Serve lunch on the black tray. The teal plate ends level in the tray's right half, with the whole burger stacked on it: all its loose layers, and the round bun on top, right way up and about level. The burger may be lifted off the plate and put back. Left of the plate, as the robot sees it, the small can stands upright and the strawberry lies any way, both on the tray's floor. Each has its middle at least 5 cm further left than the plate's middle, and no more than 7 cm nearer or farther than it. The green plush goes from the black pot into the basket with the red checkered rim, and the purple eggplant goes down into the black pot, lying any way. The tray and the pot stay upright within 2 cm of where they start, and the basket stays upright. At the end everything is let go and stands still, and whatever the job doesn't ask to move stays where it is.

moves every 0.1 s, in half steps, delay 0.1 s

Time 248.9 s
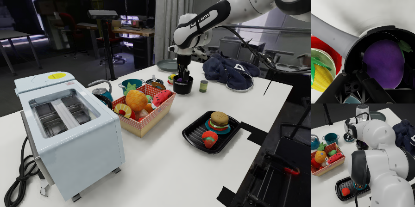C532 R536598460500600500516500401055e592494361

hold
hold
hold
R500500502500498500514
R500500502500498500512
R500500502500500500512
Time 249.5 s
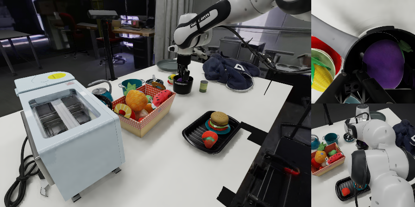C532 R536598460500600500516500401058e592494361

R500500502500500500507
hold
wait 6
R498488502
R498474502
R498446502
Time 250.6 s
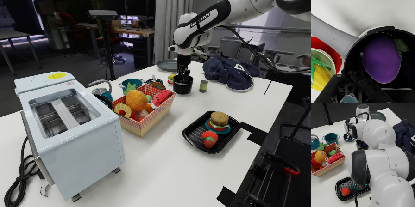C532 R536598460500600500517500401067e592494361

R498420502
R502408500
R504406498
R518426497498504502500
R532446498
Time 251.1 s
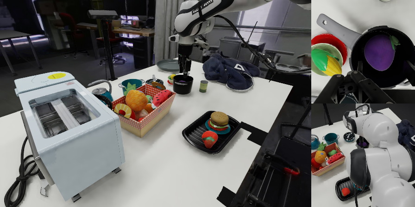C532 R537584461501600501516501401067e593488359

R560474501498508502500
R584496499498510502500
R606508496498512500500
R616512497498512502500
R608510496500512502500
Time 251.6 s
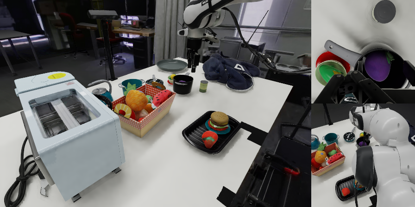C532 R550579463501600499511499401067e599483358

R596508495502510502500
R574506494502508502500
R556504493504506500500
R537502492
R522502493
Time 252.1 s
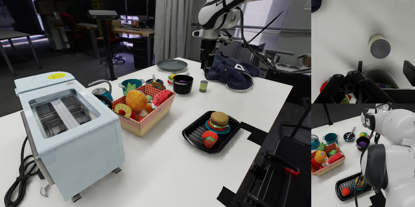C532 R567581464501600498505498400067e606479357

R510500493
R504500494
R500500496
hold
hold
